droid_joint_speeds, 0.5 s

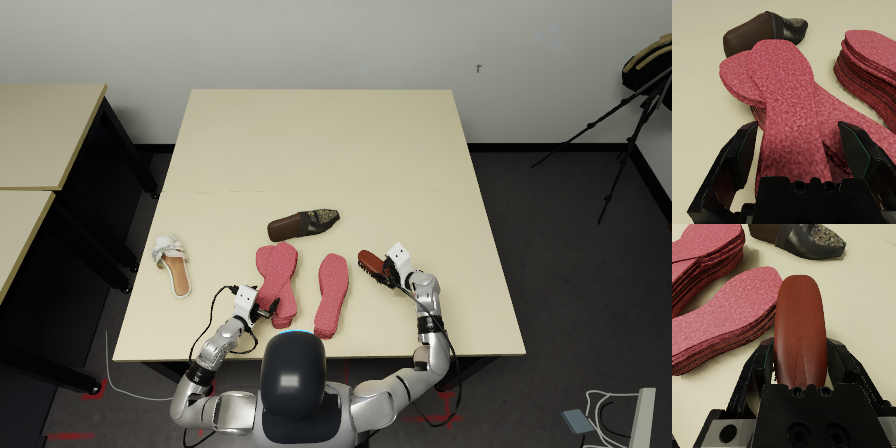R joints -50 -61 9 16 34 43 56, 376 -203 138, 59 57 -58, 69 -72 0, 43. L joints -18 54 -1 -33 -57 45 4, 325 124 94, 81 -44 -39, -48 -88 -1, 71. Camera -108 -47 1121, 55 -3 -84, -3 -100 2

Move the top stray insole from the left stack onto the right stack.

[0.00, 0.00, 0.00, -0.01, 0.01, 0.00, 0.00, 0.70, 0.01, -0.01, 0.00, -0.02, 0.01, 0.00, 0.01, 0.12]
